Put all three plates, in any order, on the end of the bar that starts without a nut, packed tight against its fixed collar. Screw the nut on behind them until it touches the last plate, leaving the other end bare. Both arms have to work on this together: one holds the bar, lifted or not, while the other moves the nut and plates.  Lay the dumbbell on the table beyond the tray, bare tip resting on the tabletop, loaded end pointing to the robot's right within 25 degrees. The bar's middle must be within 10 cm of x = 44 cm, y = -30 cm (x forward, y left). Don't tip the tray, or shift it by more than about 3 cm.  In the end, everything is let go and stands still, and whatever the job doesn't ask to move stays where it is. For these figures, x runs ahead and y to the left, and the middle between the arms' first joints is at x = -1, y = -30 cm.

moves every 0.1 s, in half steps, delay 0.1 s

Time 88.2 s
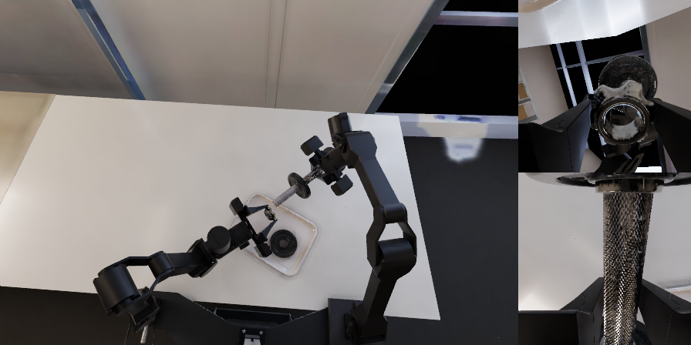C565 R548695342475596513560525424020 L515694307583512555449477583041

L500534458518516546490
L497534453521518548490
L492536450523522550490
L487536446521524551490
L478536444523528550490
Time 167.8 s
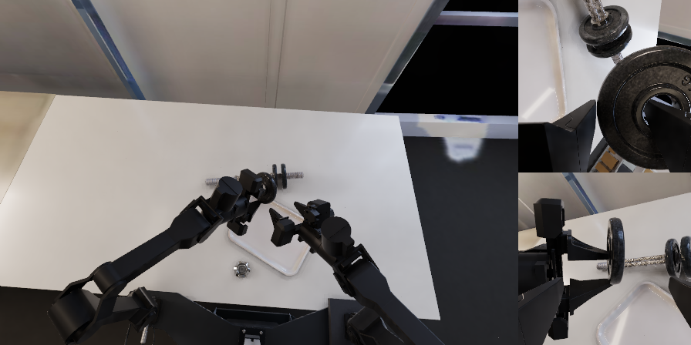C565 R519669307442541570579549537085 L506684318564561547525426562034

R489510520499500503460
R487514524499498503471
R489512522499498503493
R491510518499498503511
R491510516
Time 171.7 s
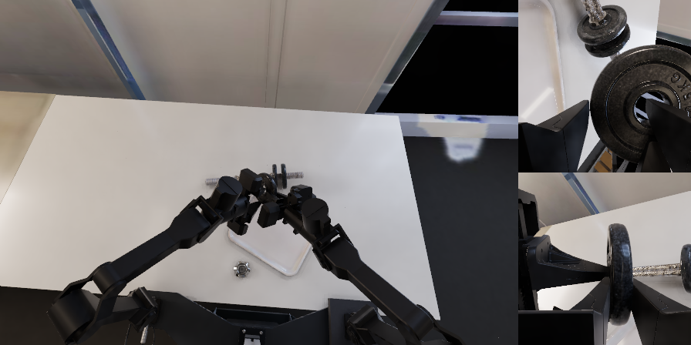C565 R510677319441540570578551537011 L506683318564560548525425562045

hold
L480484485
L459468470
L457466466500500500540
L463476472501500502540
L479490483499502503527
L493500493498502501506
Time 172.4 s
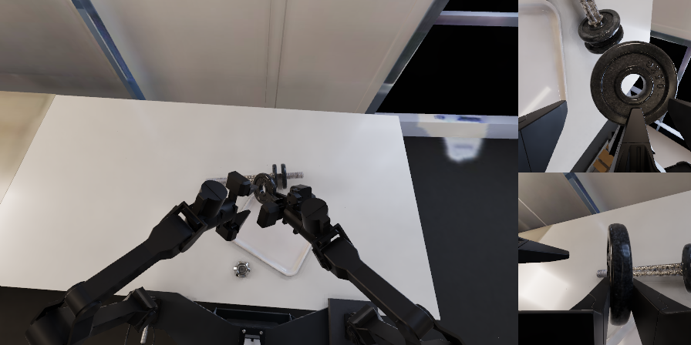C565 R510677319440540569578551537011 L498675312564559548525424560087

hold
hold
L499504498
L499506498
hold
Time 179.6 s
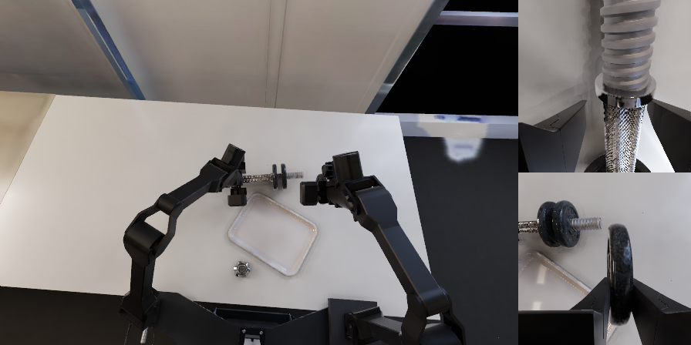C565 R552681323490589545599507507011 L491725348534588532494468594047

L500504500500500500460
L500502500500500500460
L500504500500500500467
L500502500500500500480
L502502499498500501481
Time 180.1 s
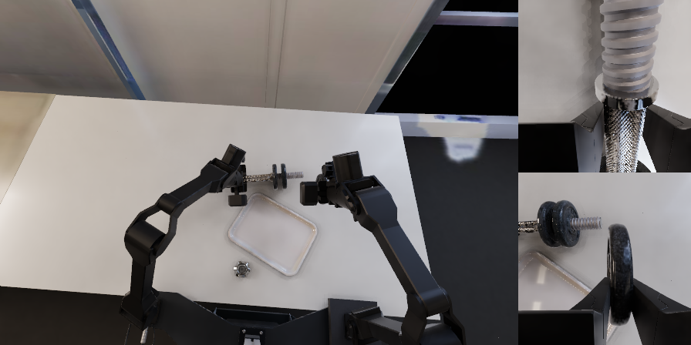C565 R552681323490589545599507507011 L492725348534588533494468594020

L500502500500500500481
hold
hold
hold
hold
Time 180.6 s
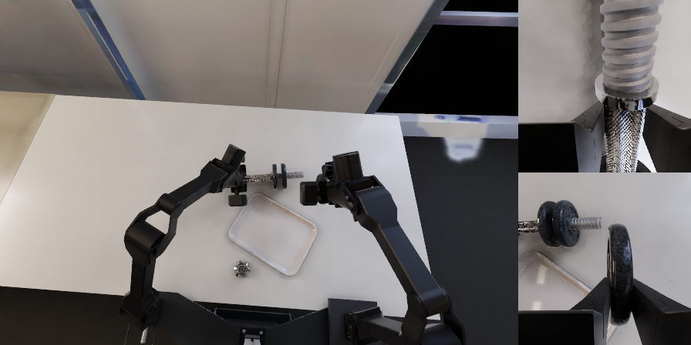C565 R552681323490589545599507507011 L492725349534588533494467594020

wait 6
R498506508499500498490
R497518527495502493490
R498536553492504489490
R497552573490506482490
R495568581490506478490
R495578581490506478490
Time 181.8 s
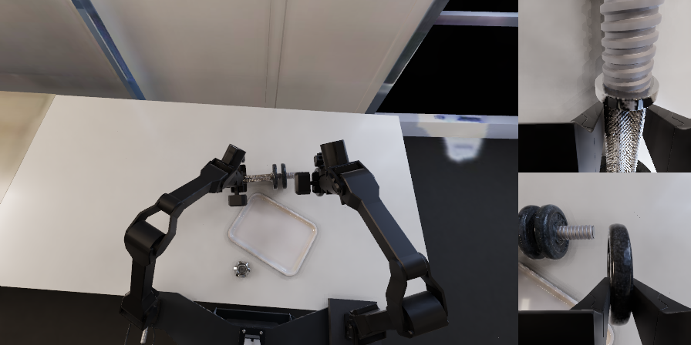C565 R551690334500592539600498505011 L492725349534588533494467594020

R494578572491504480490
R494568555493504483490
R498544533496502491490
R500516514
hold
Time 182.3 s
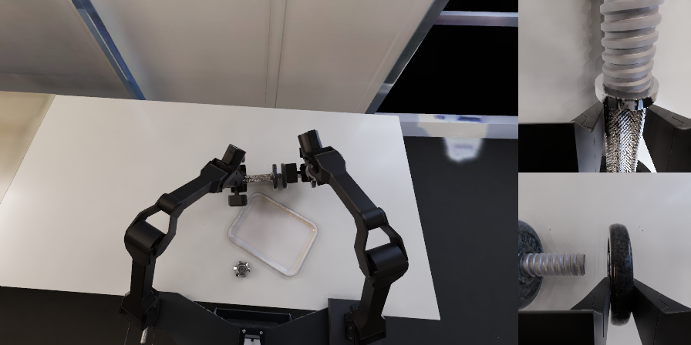C565 R550706347513594533599485503011 L492725349534588533494467594020

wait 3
R497500499
R494504502
R493506500
R491504501
R494504502501502497490
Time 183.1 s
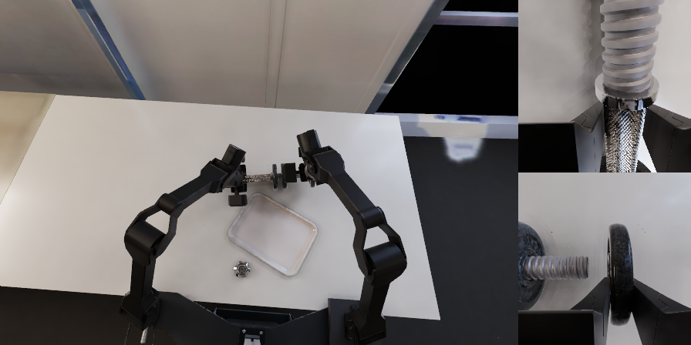C565 R549706348513594533599485504011 L492725349534588533494467594020

R494506502
R497504499
R496504501
R496506501
R494504502
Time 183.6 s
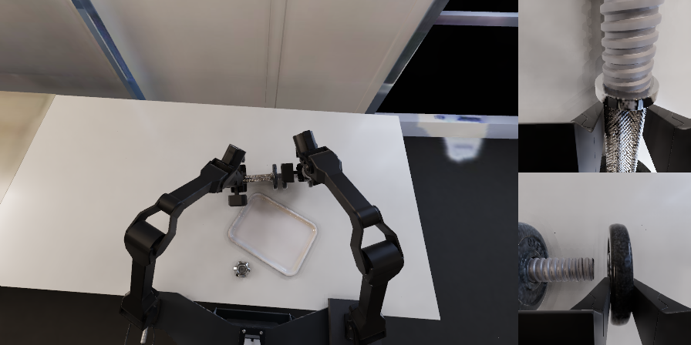C565 R548707348514593533599484503011 L492725349534588533494467594020

R491504501
R492504503
R494506502
R497504499
R494502499
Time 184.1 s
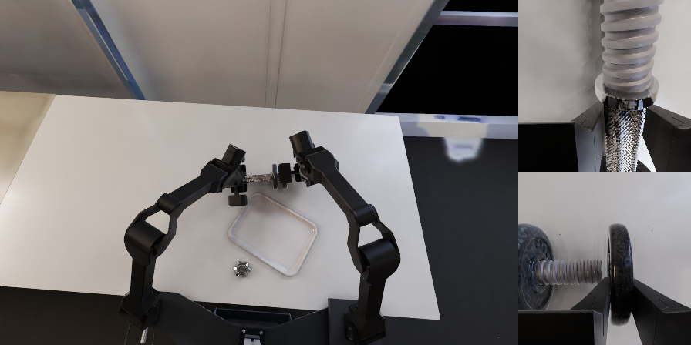C565 R546708348514593533599484503011 L492725349534588533494467594020

R493502500
R490502500
R494504499
R494502499
R493500500
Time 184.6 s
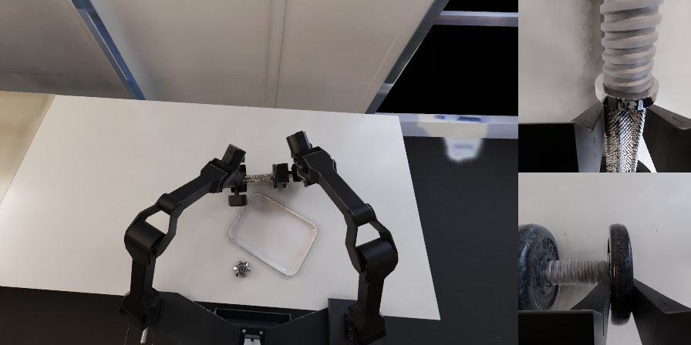C565 R544709349514593533599484503011 L492725349534588533494467594020

R492502498
R492502498
R490502500
R492502498
R493500500
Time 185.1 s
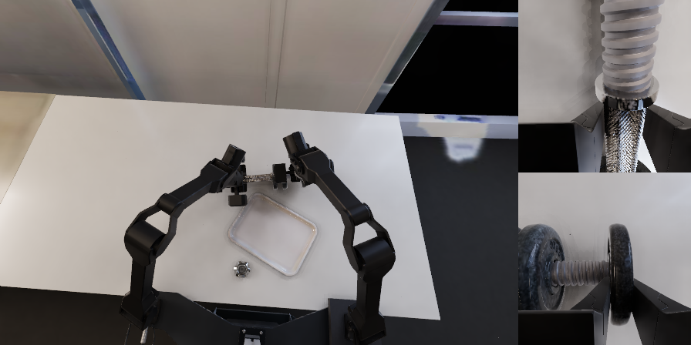C565 R542709348515593533599483503011 L492725349534588533494467594020

R493500500
R492500498
R490500500
R493500500
R496500501
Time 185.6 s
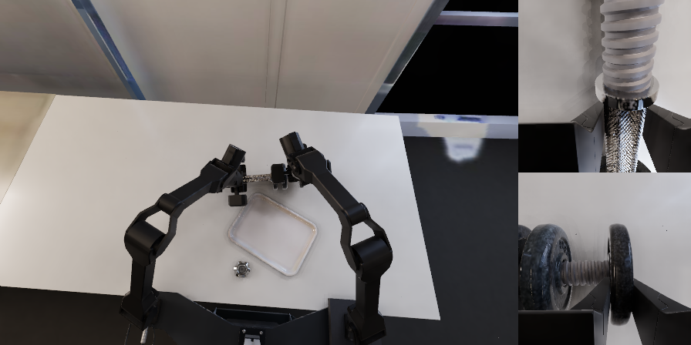C565 R540709348515593533599483503011 L492725348534588533494467594020

hold
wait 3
R489502498
R477504499
R470504499
R468504500
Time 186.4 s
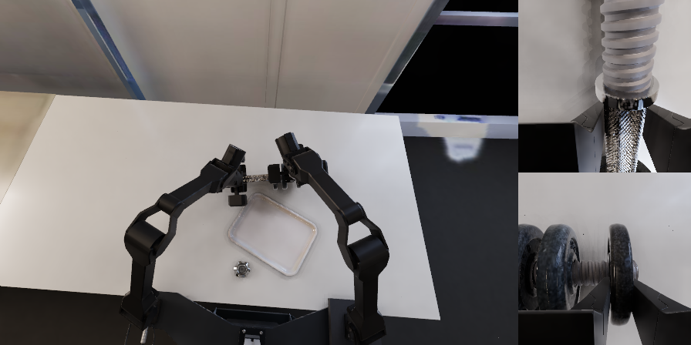C565 R537710348515593533599483503011 L492725348534588533494467594020

R471506501
R472506498
R472506498
R477506499
R490502500
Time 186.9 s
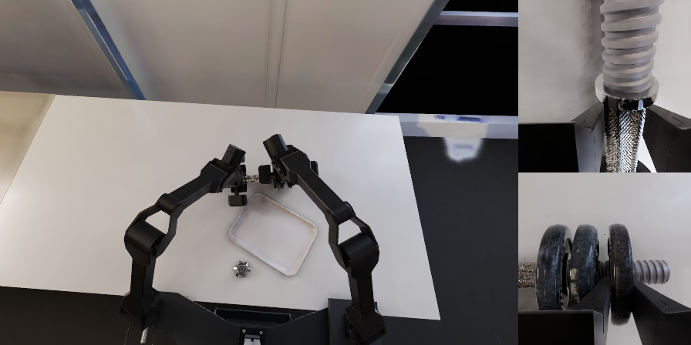C565 R530711348515593534599483503011 L492725349534588533494467594020

R503500501
R506500501499500498514
R503500501499500498510
R501500502500500500510
R499504498
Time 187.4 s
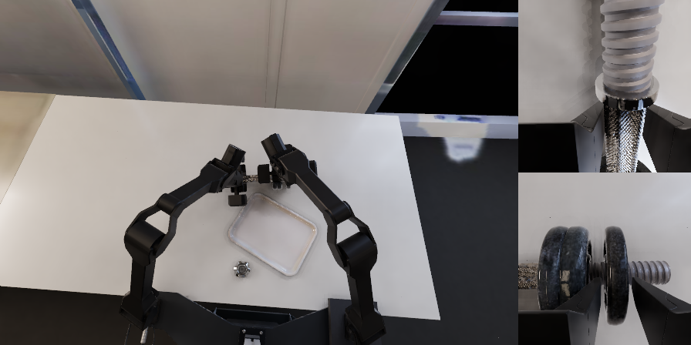C565 R529710349515593534598483502019 L492725349534588533494467594020

R502508496
R501504497
hold
hold
R495472489
R493442476
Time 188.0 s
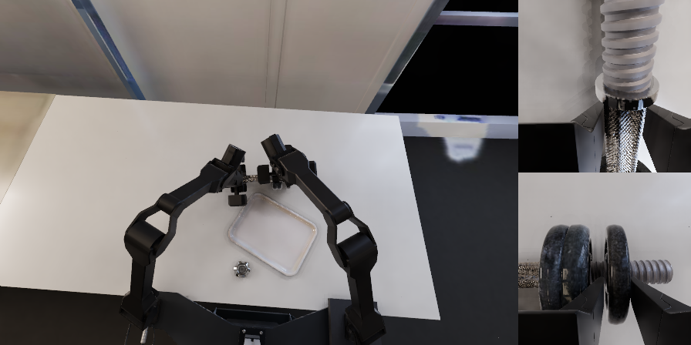C565 R529710348515593534598483502020 L492725349534588533494467594020

R493412483500500500540
R497398495500500500540
R501436502500502500540
R500478500502502499530
R500504500499500498517
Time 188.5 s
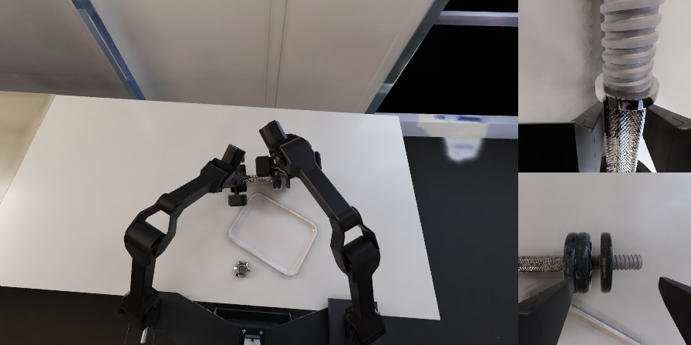C565 R528692346515593534598483502076 L492725349534588533494467594020

hold
hold
hold
hold
hold
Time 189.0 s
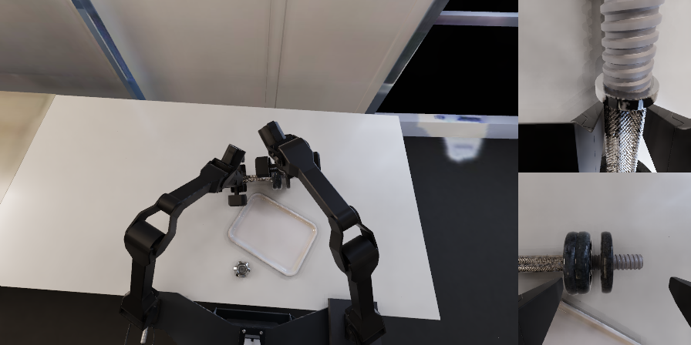C565 R528693346516593533598482502086 L492725349534588533494467594020

hold
R499500498500498500500
R498504494499492498500
R496506491497484495500
R491508484493476490500
R488508476490468490500
R488510472489462488500
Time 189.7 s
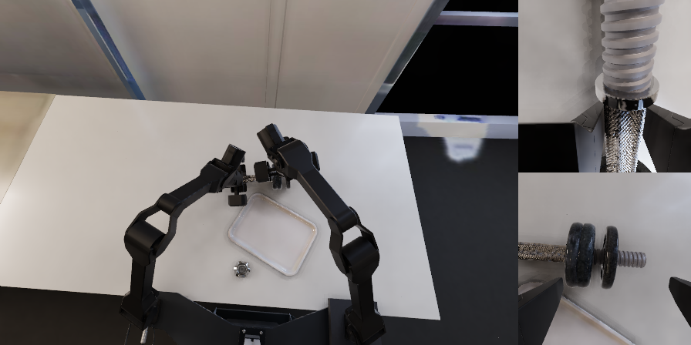C565 R527694344516593532597479515086 L492725349534588533494467594019

R484512467488456486500
R485514464485450486500
R484514460484446484500
R486516459484442484500
R486518456484438484500
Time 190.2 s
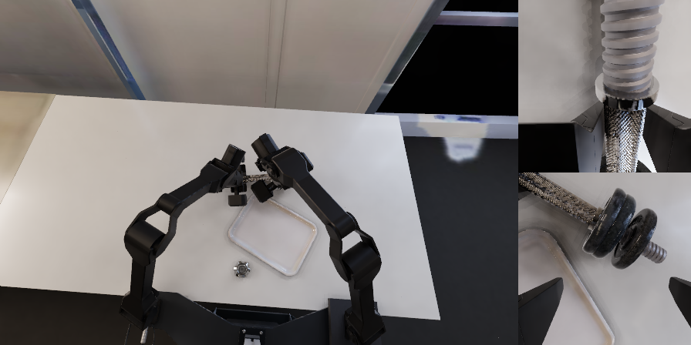C565 R523697334514596526576473559086 L492725349534588533494467594019

R484518453484436484500
R487518453484436484500
R489518452483436485500
R489516452484436487500
R491516452485438489500
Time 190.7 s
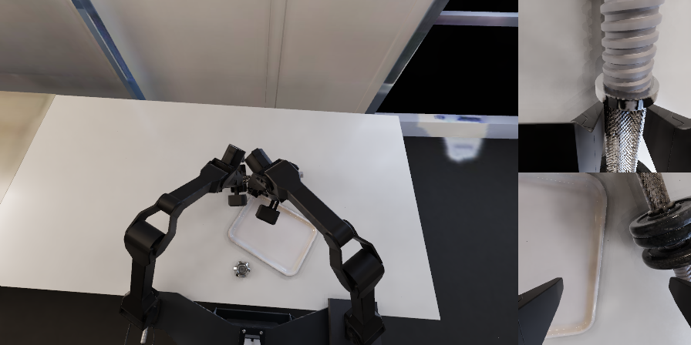C565 R520701324513597519534477591086 L492725349534588533494467594019

R493516451485440489500
R494514456486442490500
R496512459487446492500
R495512462488450494500
R498510465488456494500
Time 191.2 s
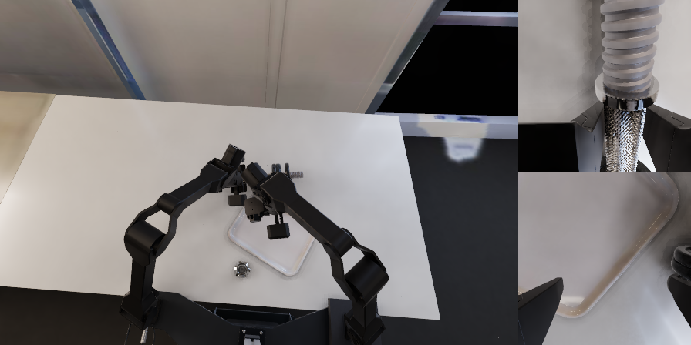C565 R518705313513598513485489598086 L492725349534588533494467594019

R498508472489462495500
R500506478492470496500
R500506483493480497500
R499502488497488499500
R501500494
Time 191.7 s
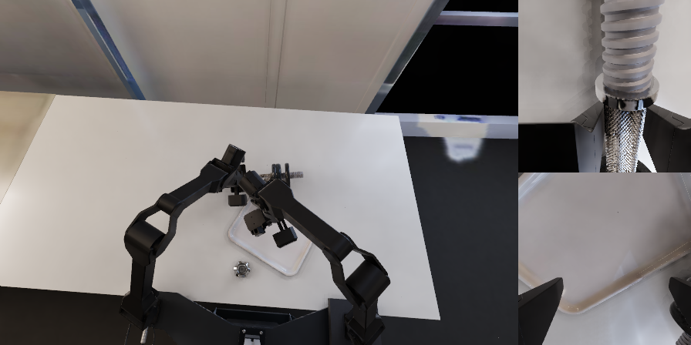C565 R517706307513599508459498591086 L492725349534588533494467594019

hold
hold
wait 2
R484506487498488501500
R445518453494462502500
R405532405490428502500
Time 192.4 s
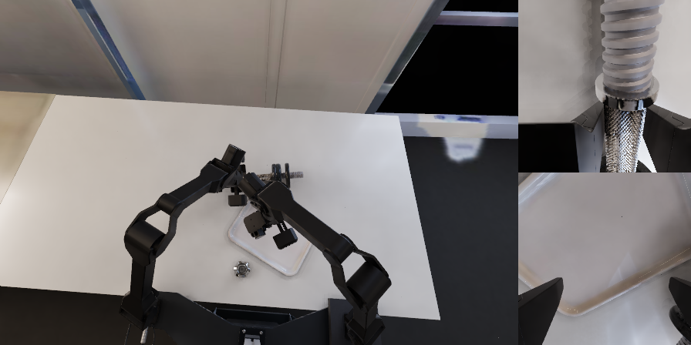C565 R515707305512599509453498588086 L492725349534588533494467594019

R386542367486406505500
R396544353485402506500
R421538365486414505500
R451526405492442503500
R483512461497476499500
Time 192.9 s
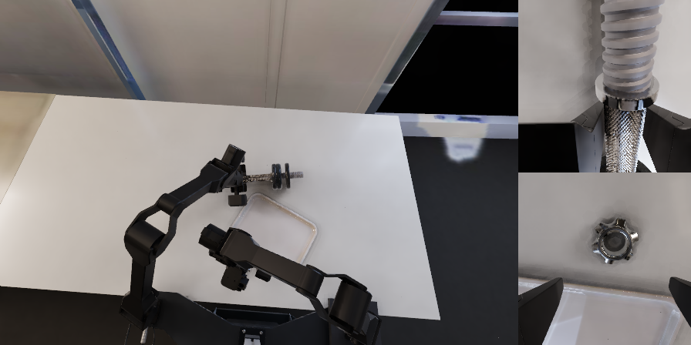C565 R492716274503600502406503534086 L492725349534588533494467594019

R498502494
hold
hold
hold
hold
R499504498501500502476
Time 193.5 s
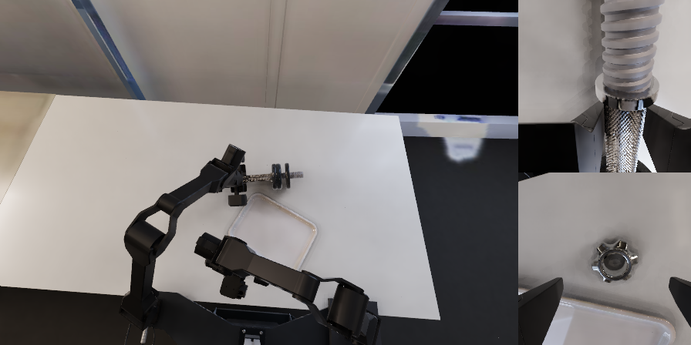C565 R490717271504600501404503529086 L492725349534588533494467594019

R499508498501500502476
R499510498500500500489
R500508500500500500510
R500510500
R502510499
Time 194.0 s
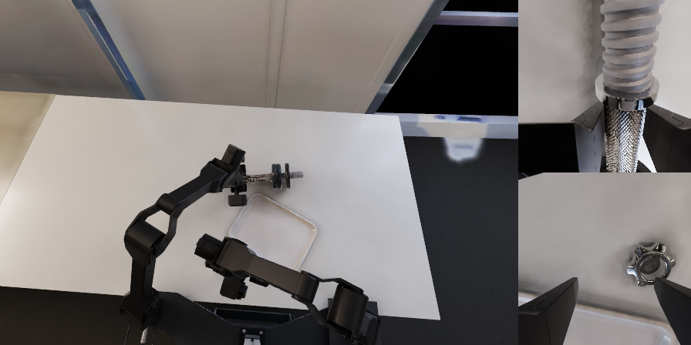C565 R490718271503600502404502529061 L492725349534588533494467594019

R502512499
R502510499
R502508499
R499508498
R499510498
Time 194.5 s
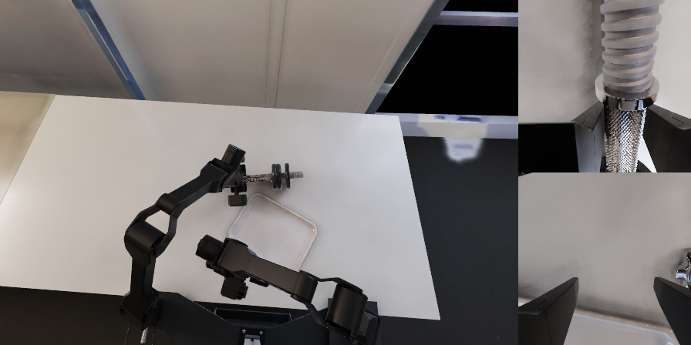C565 R490720271503600502404502529061 L492725349534588533494467594019

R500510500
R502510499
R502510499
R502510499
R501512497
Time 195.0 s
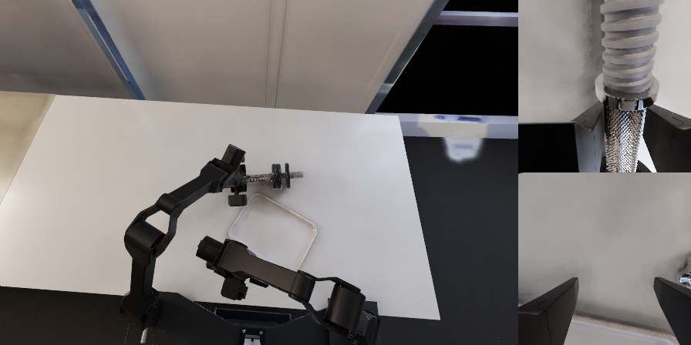C565 R490722271503600502404502529061 L492725349534588533494467594019

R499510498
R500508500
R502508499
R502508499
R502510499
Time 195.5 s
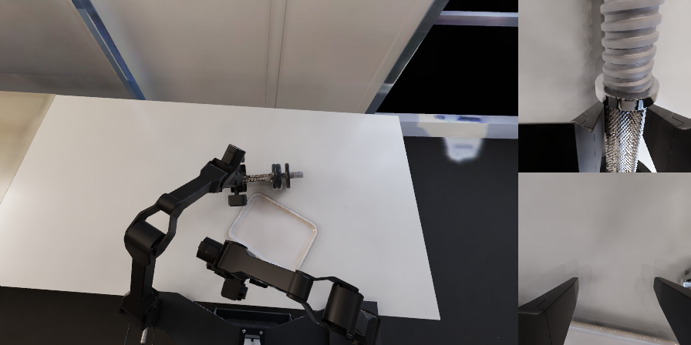C565 R490724271503600502404502529061 L492725349534588533494467594019

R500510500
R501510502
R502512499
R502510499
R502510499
